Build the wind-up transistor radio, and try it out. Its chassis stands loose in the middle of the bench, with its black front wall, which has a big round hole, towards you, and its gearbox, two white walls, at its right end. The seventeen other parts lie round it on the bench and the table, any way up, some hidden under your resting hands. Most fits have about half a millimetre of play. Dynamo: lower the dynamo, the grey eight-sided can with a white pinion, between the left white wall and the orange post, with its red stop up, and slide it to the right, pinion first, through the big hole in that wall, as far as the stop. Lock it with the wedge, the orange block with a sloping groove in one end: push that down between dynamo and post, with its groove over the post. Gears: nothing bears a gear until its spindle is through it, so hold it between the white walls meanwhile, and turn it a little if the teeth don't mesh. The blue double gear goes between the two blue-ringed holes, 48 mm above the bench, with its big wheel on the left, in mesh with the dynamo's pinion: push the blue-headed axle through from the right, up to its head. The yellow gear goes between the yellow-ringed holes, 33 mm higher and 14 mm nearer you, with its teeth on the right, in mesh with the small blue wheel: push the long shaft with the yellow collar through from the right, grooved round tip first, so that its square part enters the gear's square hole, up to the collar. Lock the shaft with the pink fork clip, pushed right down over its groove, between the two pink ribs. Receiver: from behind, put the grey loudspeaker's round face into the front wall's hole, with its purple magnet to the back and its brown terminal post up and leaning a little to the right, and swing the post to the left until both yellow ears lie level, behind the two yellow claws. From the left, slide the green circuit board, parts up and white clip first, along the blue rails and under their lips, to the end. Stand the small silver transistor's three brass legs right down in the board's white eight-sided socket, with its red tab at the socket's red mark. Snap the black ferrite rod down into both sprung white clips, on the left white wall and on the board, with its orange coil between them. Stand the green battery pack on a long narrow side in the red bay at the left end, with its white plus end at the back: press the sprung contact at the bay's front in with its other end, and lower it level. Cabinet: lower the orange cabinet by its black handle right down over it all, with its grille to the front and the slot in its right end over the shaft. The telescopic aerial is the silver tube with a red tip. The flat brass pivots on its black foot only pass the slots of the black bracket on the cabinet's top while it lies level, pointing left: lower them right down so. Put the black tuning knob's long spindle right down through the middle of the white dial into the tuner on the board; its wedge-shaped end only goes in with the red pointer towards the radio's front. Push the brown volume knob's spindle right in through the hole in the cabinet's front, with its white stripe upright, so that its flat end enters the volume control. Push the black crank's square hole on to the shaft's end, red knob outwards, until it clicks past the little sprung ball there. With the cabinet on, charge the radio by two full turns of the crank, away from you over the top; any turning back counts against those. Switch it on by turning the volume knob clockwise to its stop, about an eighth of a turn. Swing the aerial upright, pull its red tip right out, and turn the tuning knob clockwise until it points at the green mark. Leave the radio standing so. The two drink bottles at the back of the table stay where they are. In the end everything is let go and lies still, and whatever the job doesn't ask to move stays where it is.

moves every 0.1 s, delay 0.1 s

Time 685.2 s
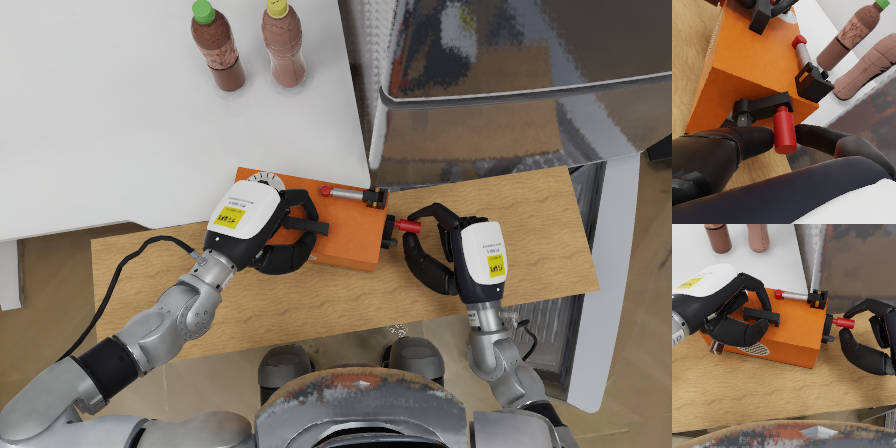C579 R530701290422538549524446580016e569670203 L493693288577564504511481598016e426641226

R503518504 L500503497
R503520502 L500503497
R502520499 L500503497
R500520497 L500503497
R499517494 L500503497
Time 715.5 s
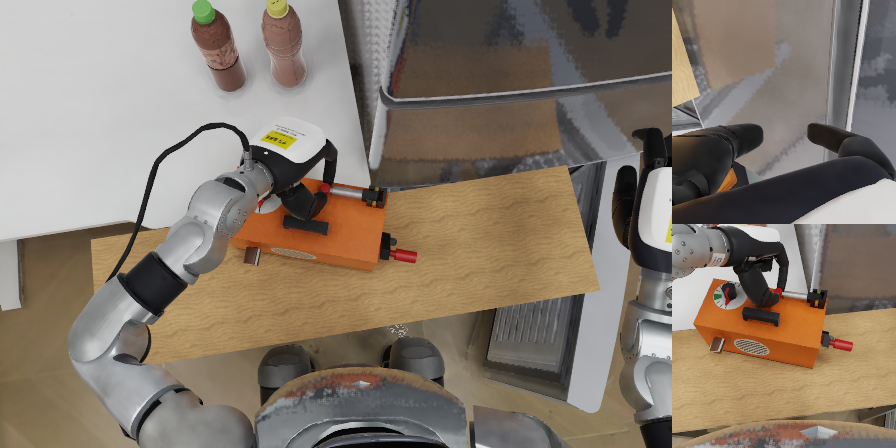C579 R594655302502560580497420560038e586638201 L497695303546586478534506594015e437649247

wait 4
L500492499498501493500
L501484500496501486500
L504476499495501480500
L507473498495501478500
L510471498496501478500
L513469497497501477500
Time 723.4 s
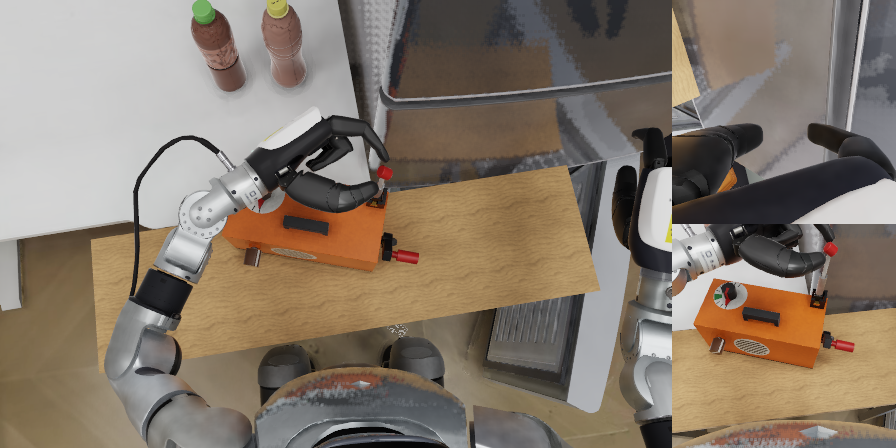C579 R594655302502560580497420560039e586638201 L513662300595503468533491594030e440660242

L475485506503499506500
L473489506506498514500
L476496505507498519506
L481500502507499520506
L484504502507499520507
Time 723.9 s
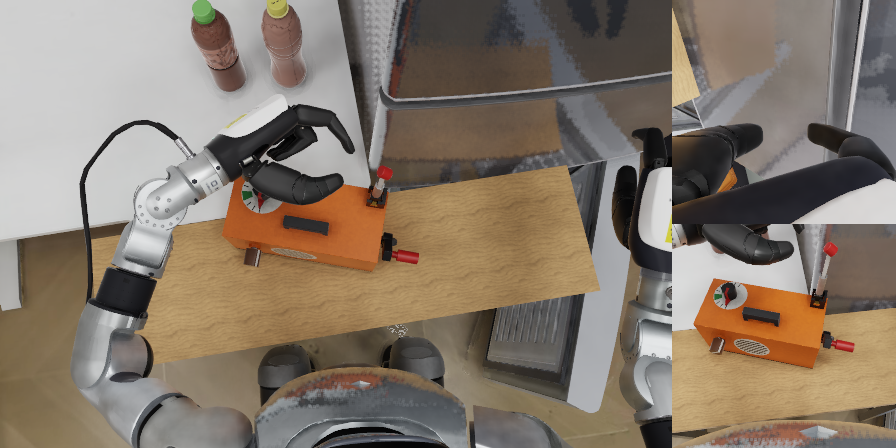C579 R594655302502560580497420560039e586638201 L502660301592524470533493594032e434653241

L484505503508498521506
L485507503508498522507
L485508503507498522506
L485509503507498522508
L484509504507498522507
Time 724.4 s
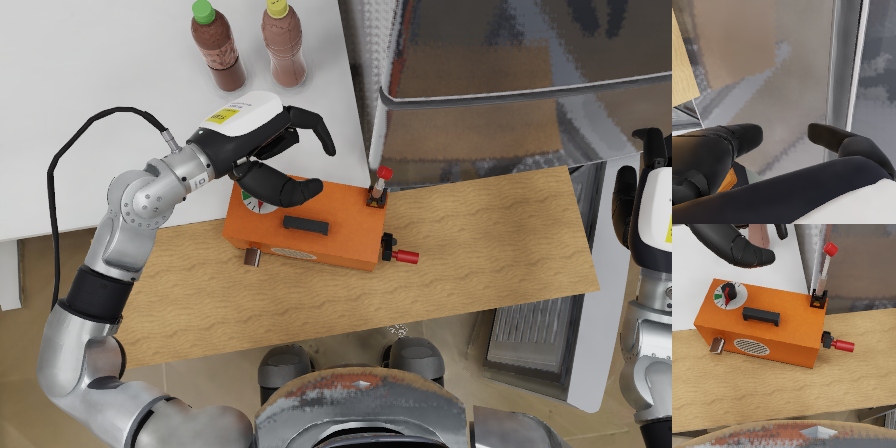C579 R594655302502560580497420560039e586638201 L496664301579556475533495594037e431644240

L483509504508498522508
L482509505508497522506
L481509505508497523505
L481508506508496523500
L480509507508496523500
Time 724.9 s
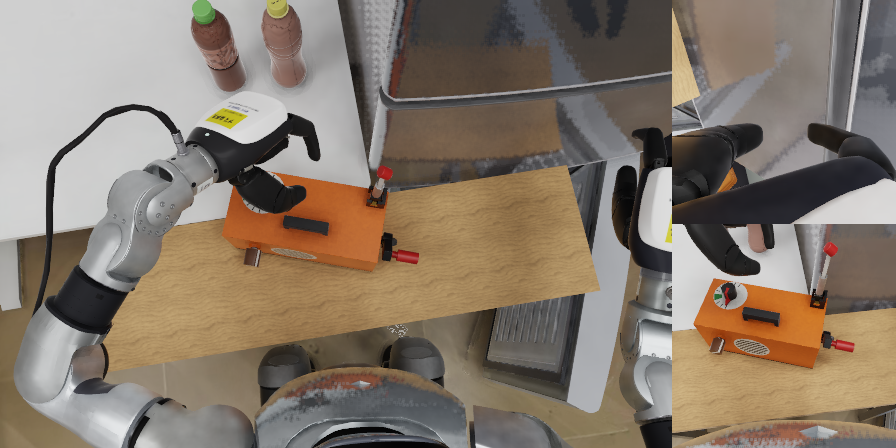C579 R594655302502560580497420560039e586638201 L490669301557580481534498594041e430638240

L480509507508496523500
L479509508508496523500
L478508508509496523500
L477508509509496523500
L477508509510496523500
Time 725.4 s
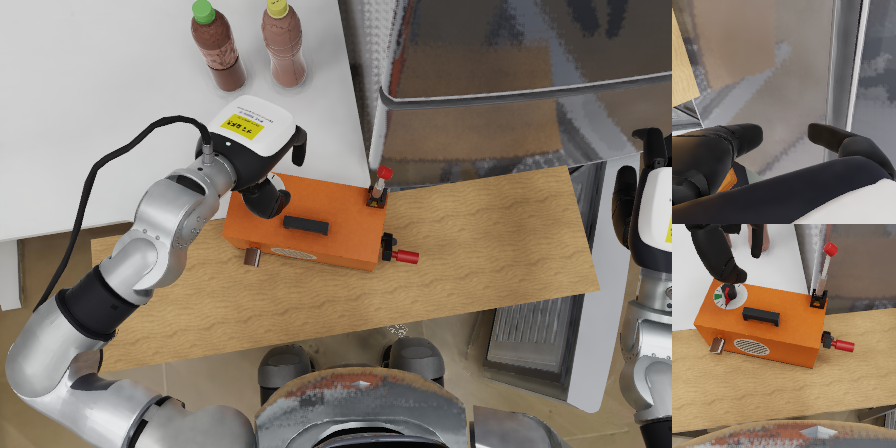C579 R594655302502560580497420560039e586638201 L484674301527596489534501594041e431634243

L477507510510496523500
L477507509510496523500
L478507510510496523500
L478508510511495523500
L479510510511496523500
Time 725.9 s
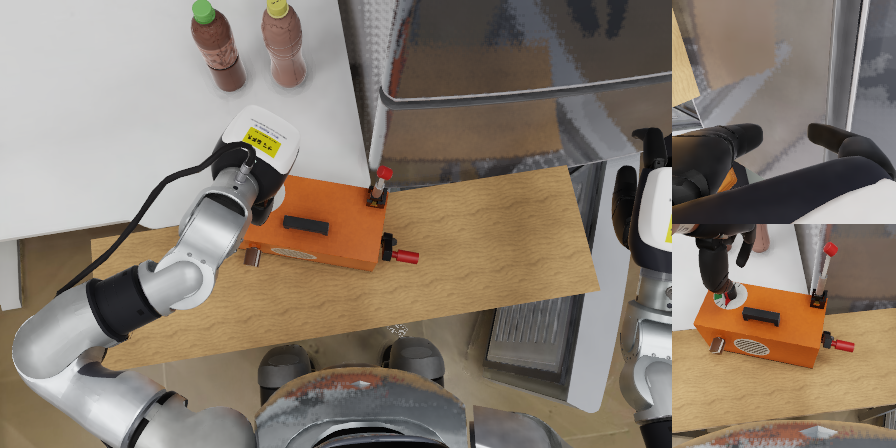C579 R594655302502560580497420560039e586638201 L477679301494600497532504595041e433633247

L481509510511496521500
L485505510510497516500
L489503510508497510500
L493502509507498505500
L496502509506498503500
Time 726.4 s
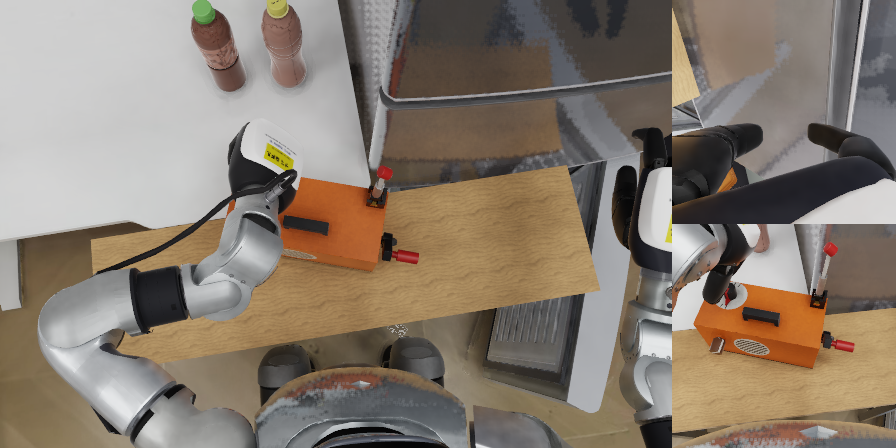C579 R594655302502560580497420560039e586638201 L473685301474596503530505595041e437635251

L495502509506498503500
L496503509505498503500
L495503509505498503500
L495502508505498503500
L495498508505498502500
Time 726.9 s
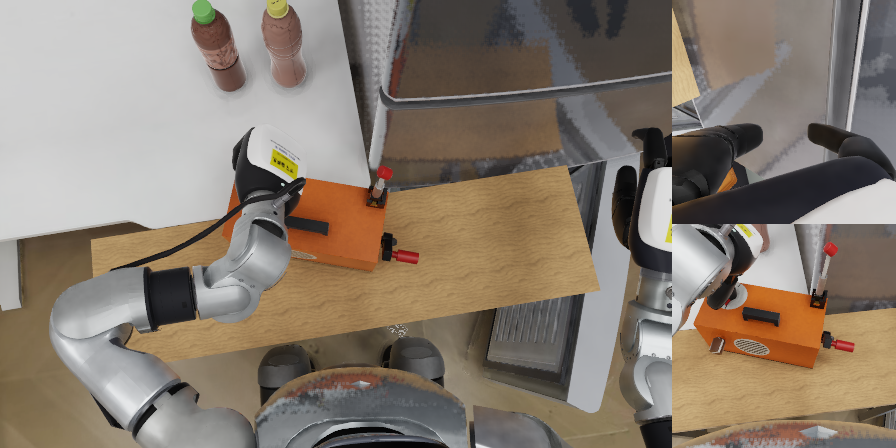C579 R594655302502560580497420560039e586638201 L472689301471595505529504596041e438637252

L496496508505499501500
L496495508505499501500
L497494508504499501500
L497493509504499501500
L498494508504499501500
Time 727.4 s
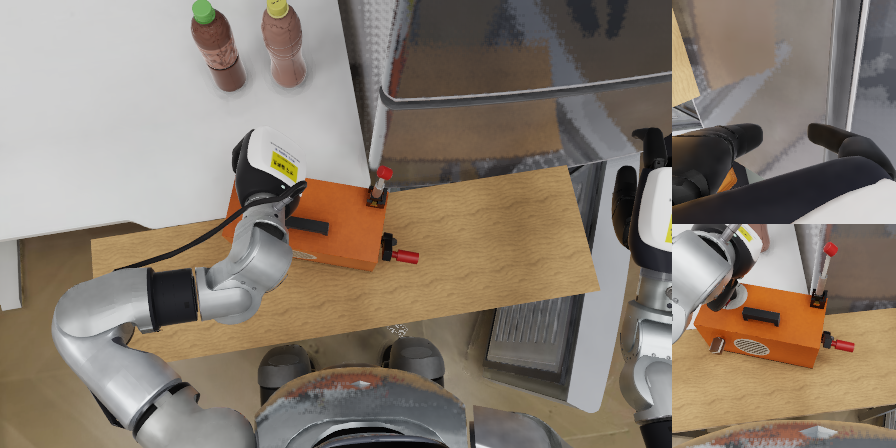C579 R594655302502560580497420560039e586638201 L472689301470595505529504596041e438638253

L498494507504499500500
L499495505503500500500
L499497503
hold
hold
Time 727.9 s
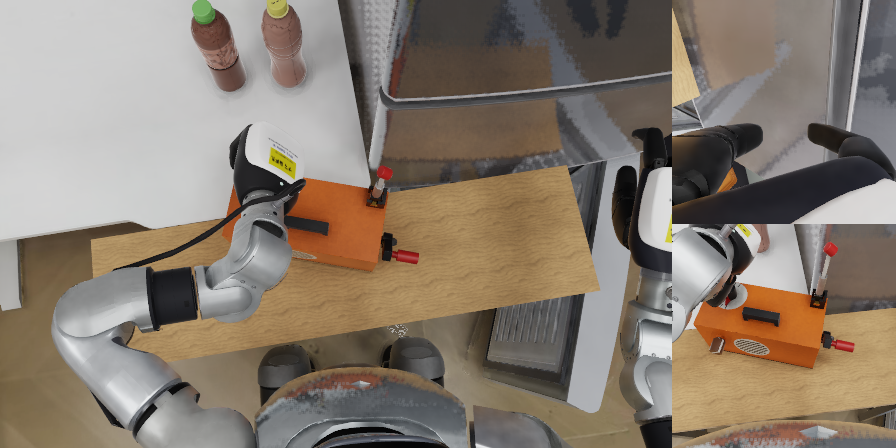C579 R594655302502560580497420560039e586638201 L471688303469595508528501596041e438639252

hold
Le499514496
Le499529492
L500497502e501538489
L499492505503500501500e505538489
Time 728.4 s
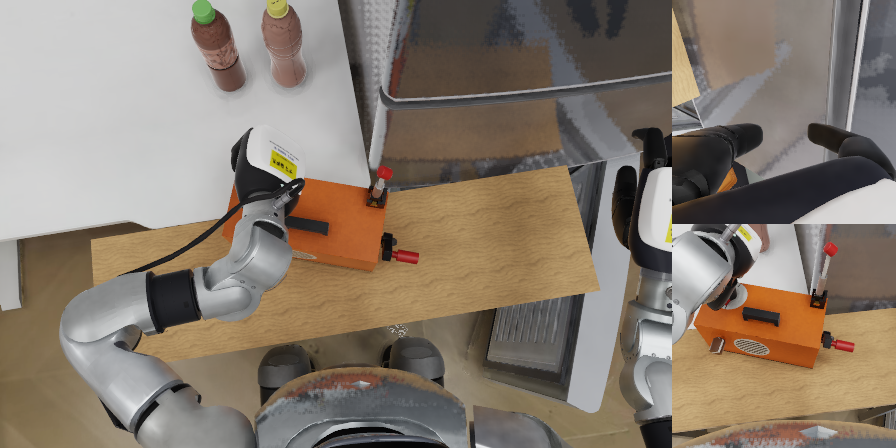C579 R594655302502560580497420560039e586638201 L472689302470595507529502596041e439645250

L498494504e509540488
L495497502e513542486
L491500500500497501500e514538485
L489502498499496501500
L490504497499497501500
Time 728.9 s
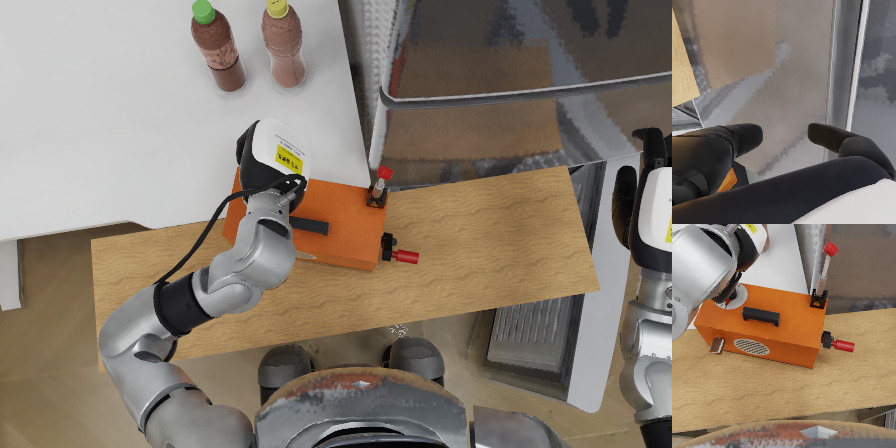C579 R594655302502560580497420560039e586638201 L473686305470595511530499595041e442658247

L494507495498498501500
L498507495
L500504497
L500502498
L500502499
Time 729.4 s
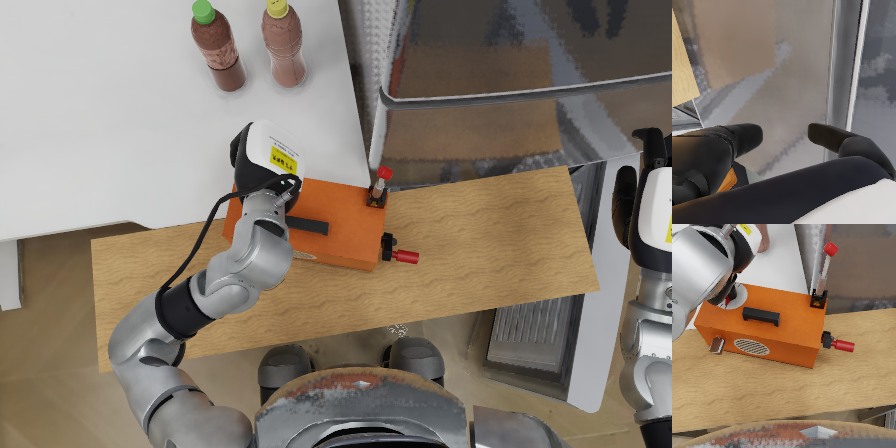C579 R594655302502560580497420560039e586638201 L471687304469595509528500596041e443660246

hold
hold
hold
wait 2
L501503499
L501506499
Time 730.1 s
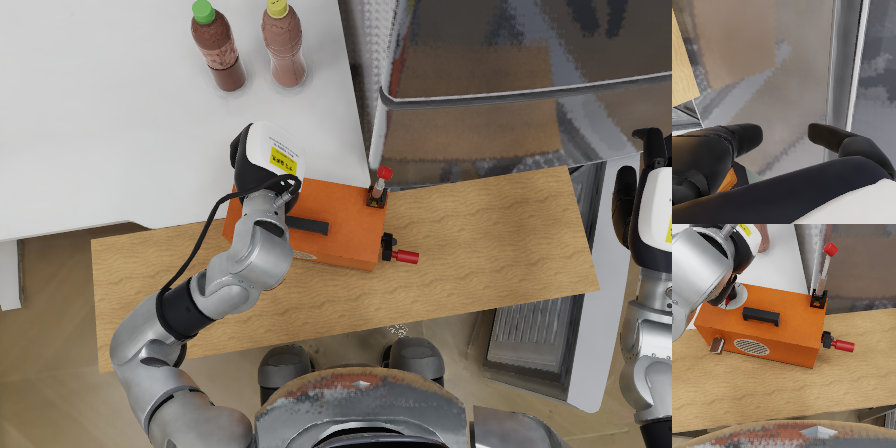C579 R594655302502560580497420560039e586638201 L471688303469595509528500596041e443661245

L501505500
L502506500500500499500
L503507500
L502506499
L502506499
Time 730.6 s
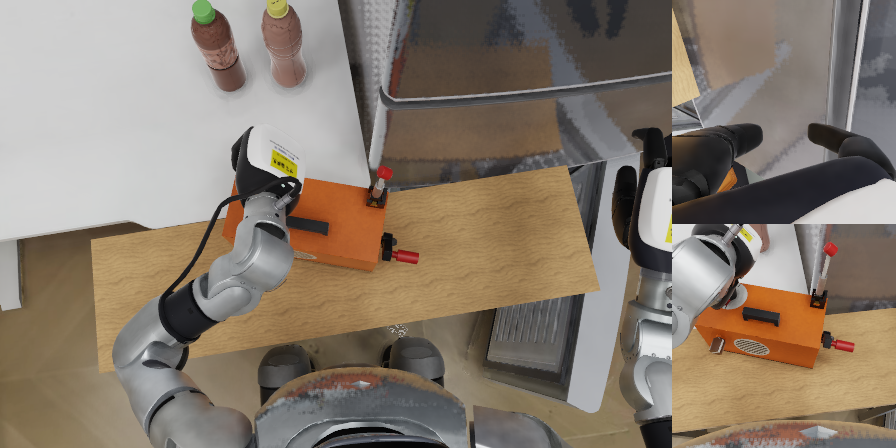C579 R594655302502560580497420560039e586638201 L472690303469595508528500596041e443662244

L502507499500499500500
L502506500
L502506500
L502507499
L503506499
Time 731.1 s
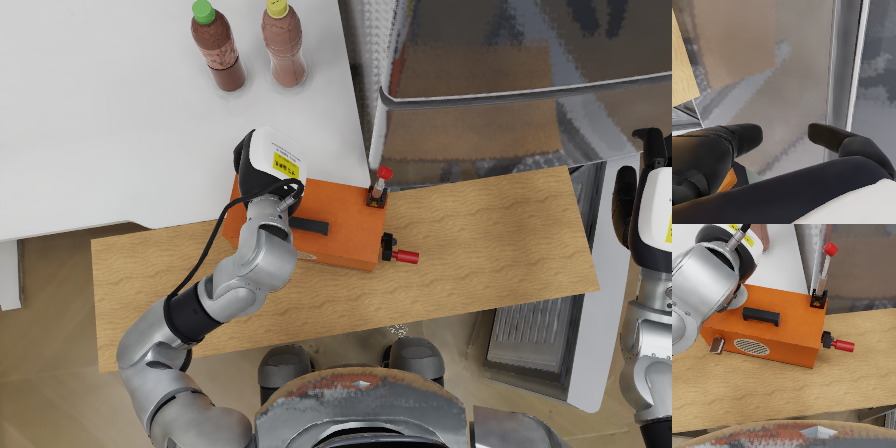C579 R594655302502560580497420560039e586638201 L472693303469595508526501596041e444663244

L502503500e498497502
L502501500e498496502
L502502499
L504502498
L503501499
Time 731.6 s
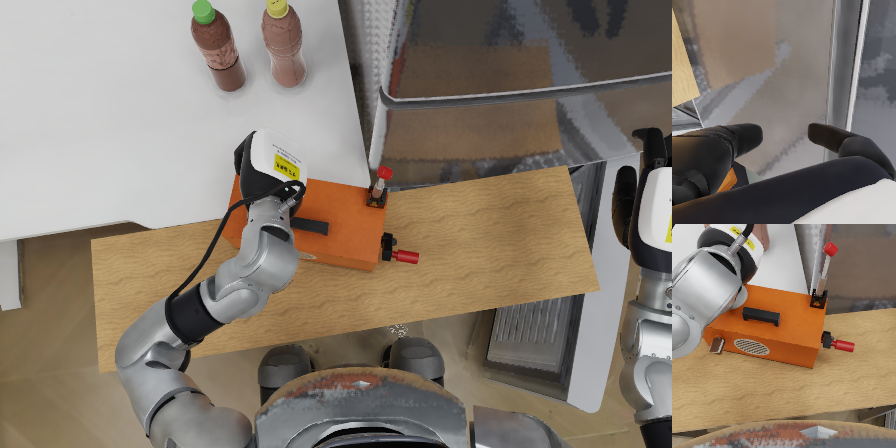C579 R594655302502560580497420560039e586638201 L472693303469595509526500597041e444663244

L502501499
hold
hold
L500500500500500500460
L500500500500500500460
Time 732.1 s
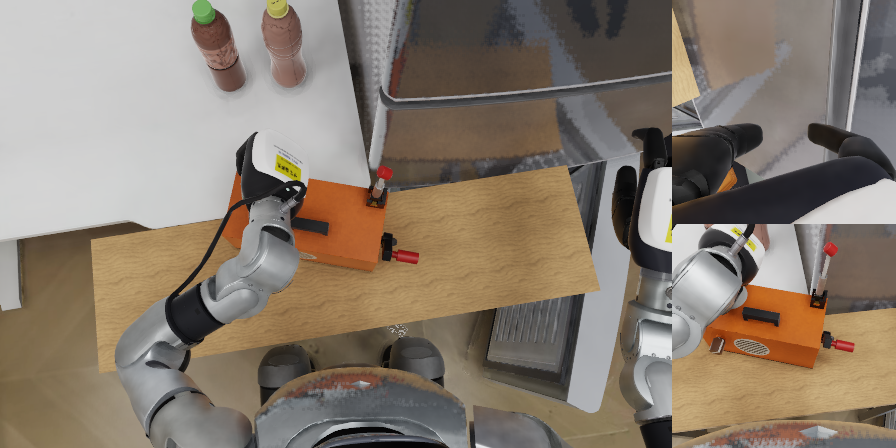C579 R594655302502560580497420560039e586638201 L473694303469595508527501596025e443663244

L500499500500500500481
L500499500500500500481
L500500500500500500481
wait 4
L500500500500505500490
L500500500500511500490
L500500500500515500490
L501499500500516500490
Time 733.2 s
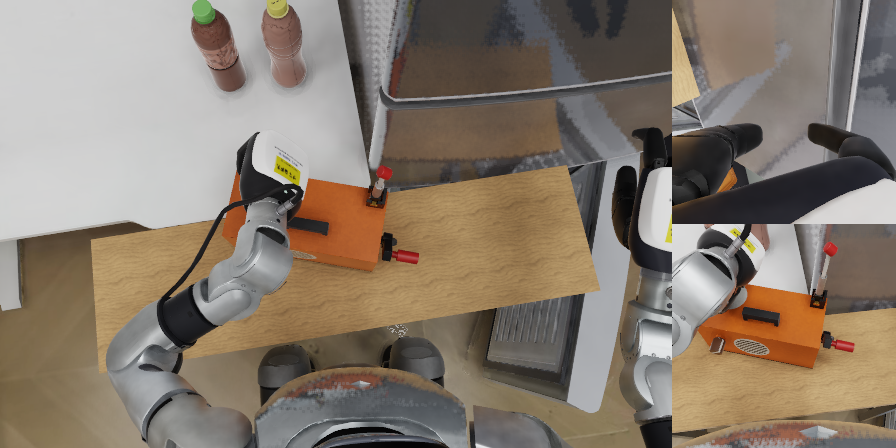C579 R594655302502560580497420560039e586638201 L472694303470595511536501593025e440661242

L501500500500516500490
L501500500500516500490
L501500500500516500490
L501500500499516499490
L500500500499516499490
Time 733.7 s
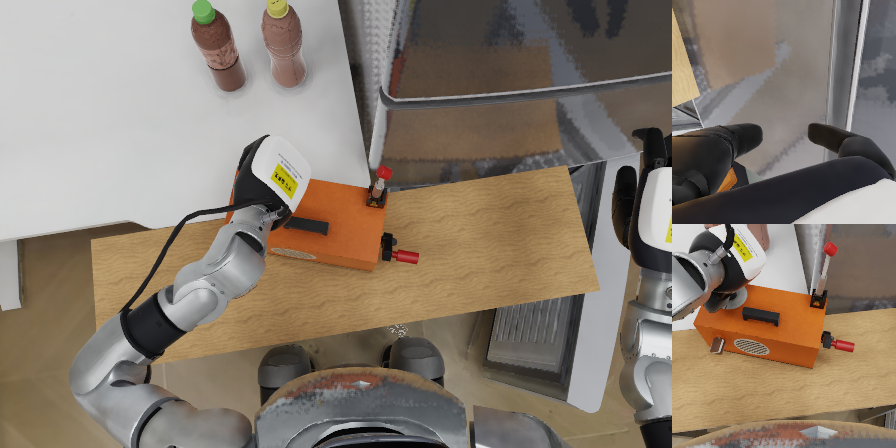C579 R594655302502560580497420560039e586638201 L473694303473594518558501581025e434655238

L500500500499515499490
L501500500499515499490
L501500499499515499490
L501500499499516498490
L500500500499515498490
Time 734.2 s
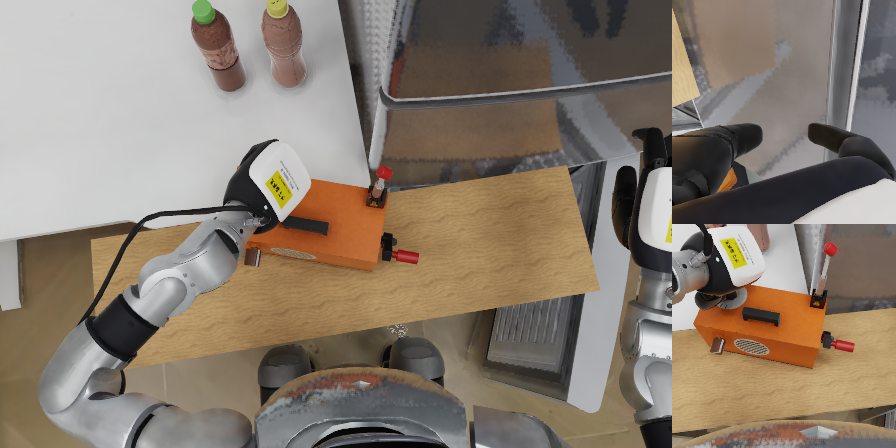C579 R594655302502560580497420560039e586638201 L473694303477594525576501565025e430649235

L500500500498515498490
L500500500498515498490
L500500500498515498490
L500500500499515498490
L501500499499515499490
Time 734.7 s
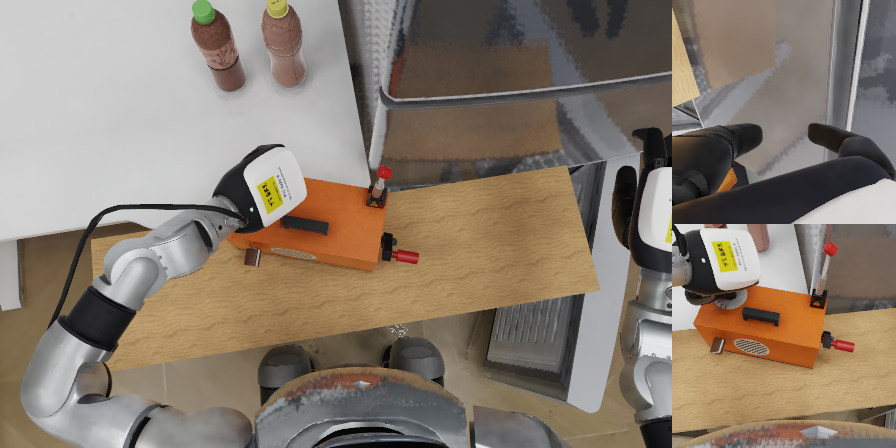C579 R594655302502560580497420560040e586638201 L473694303484594529589502545025e429644236

L500500499499515498490
L500500499499515498490
L500500499498515498490
L500500499498515498490
L500501499498514498490
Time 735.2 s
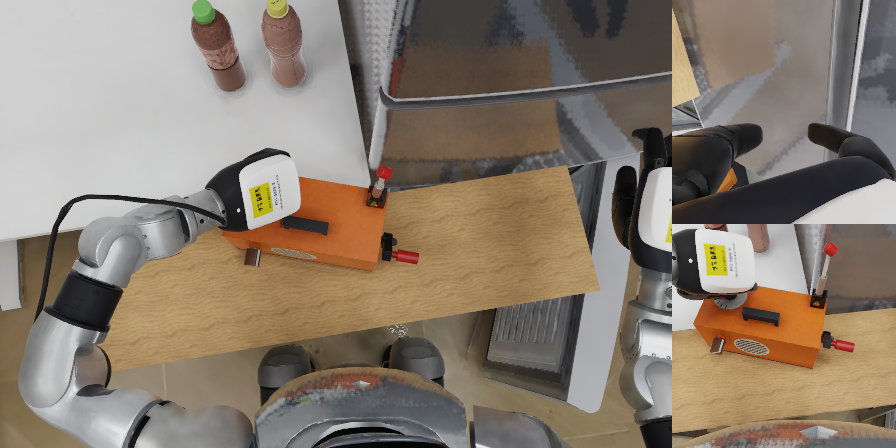C579 R594655302502560580497420560040e586638201 L473694303491594532598503521025e430642239

L500500499498514498490
L500500499498514498490
L500501499498509498490
L500501499499503498490
hold
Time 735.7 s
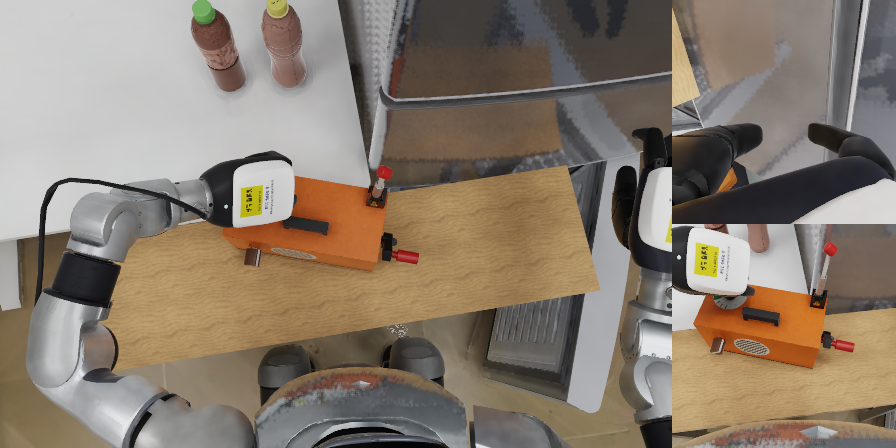C579 R594655302502560580497420560040e586638201 L473694303497595532600502503025e432640243

hold
L501500500498498498490
L501500500498498498490
L499500500499499499531
L499500500500500500531
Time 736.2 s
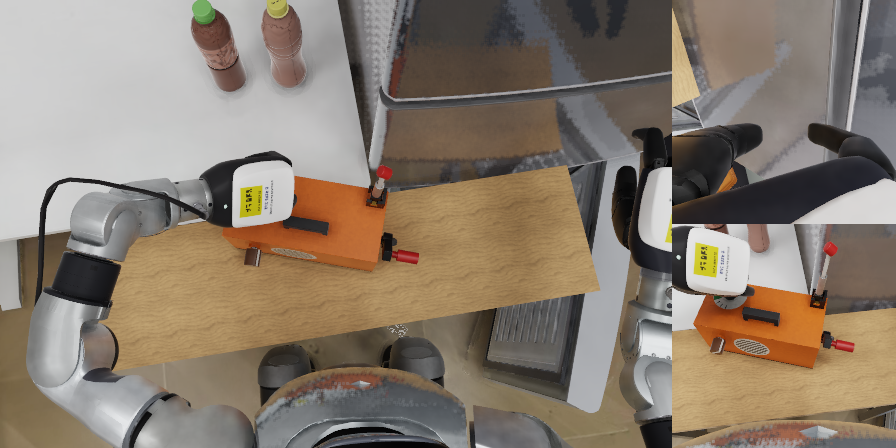C579 R594655302502560580497420560040e586638201 L473694303497595532600502503025e432640243

L498500500500500500520
L497500500500499500507
L497500501500499500505
L497500501
L496500501
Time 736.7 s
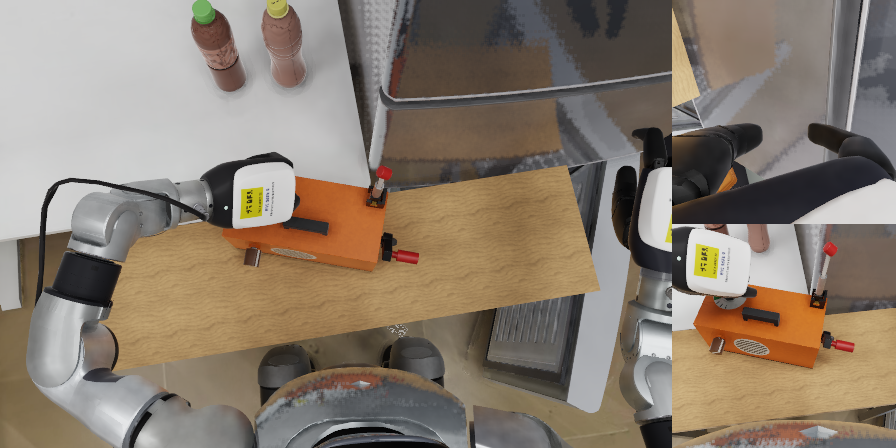C579 R594655302502560580497420560040e586638201 L473694302498594533600502501042e432640243

L497500501
L497500501
hold
hold
hold
L503498499
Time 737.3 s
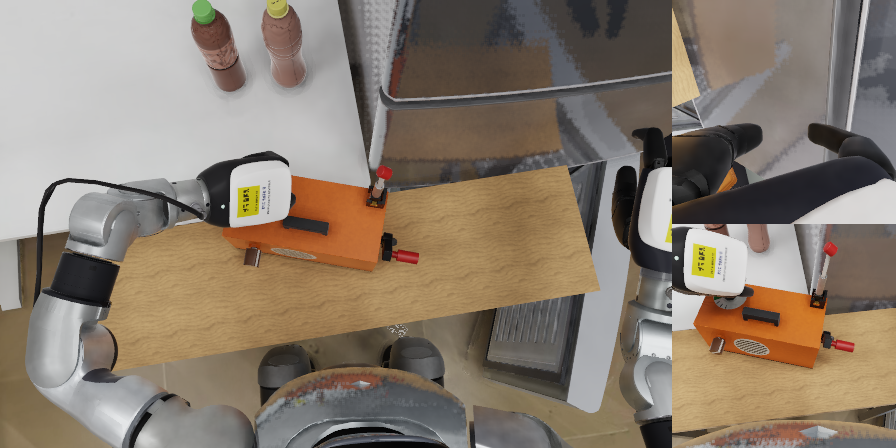C579 R594655302502560580497420560040e586638201 L471694303496594532600503504043e431640243

L504498499
L504498499
L504494499
L504489499
L503482500
L503477501
L502473501
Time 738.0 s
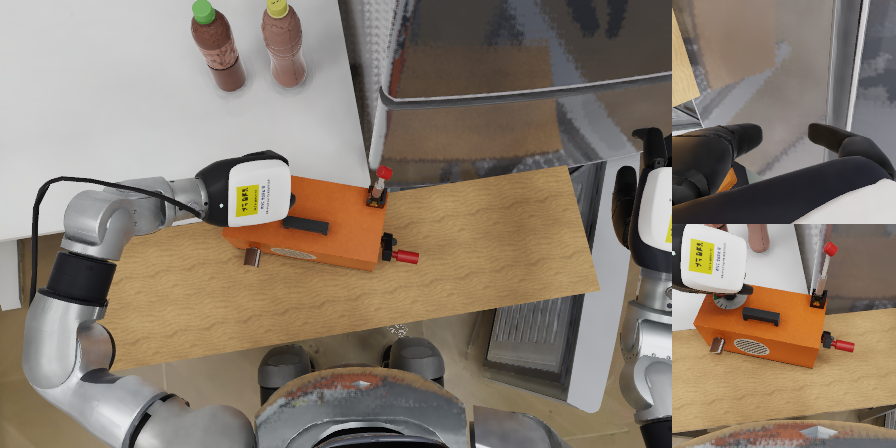C579 R594655302502560580497420560040e586638201 L472690302496595532600503503043e431638243

L502471500
L500476491498499499496
L496483481495498498500
L494496472493497498472
L496507466492498497473
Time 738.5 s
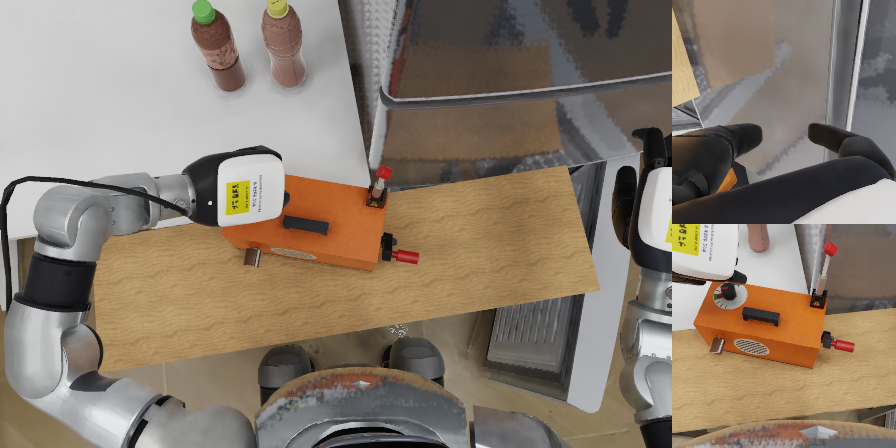C579 R594655302502560580497420560040e586638201 L469682297495596528600503506029e430634240

L499510471494498498490
L500511474495498497487
L499513474495498497486
L498512478496498497500
L500513479496498497500
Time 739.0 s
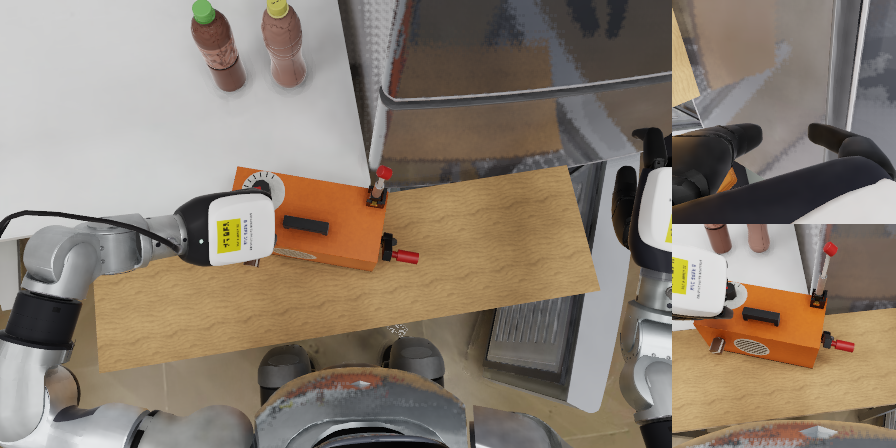C579 R594655302502560580497420560040e586638201 L467690283496599516600503509000e426632231

L499517477495498497500
L499513483496498498500
L499514482496498498500
L498517479495498498500
L497515481496498498500
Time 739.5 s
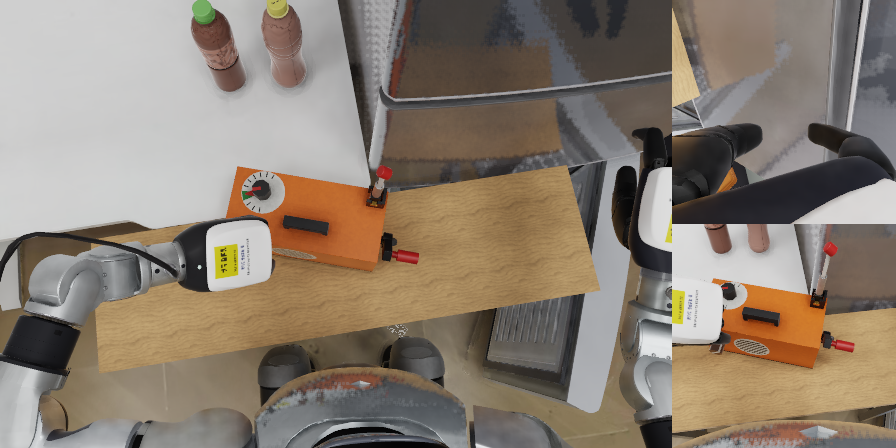C579 R594655302502560580497420560040e586638201 L466697273498600508599501512000e425631226

L498515486497499498500
L496516487497498499500
L495519486495498500500
L496515488496499500500
L498514494497499500500
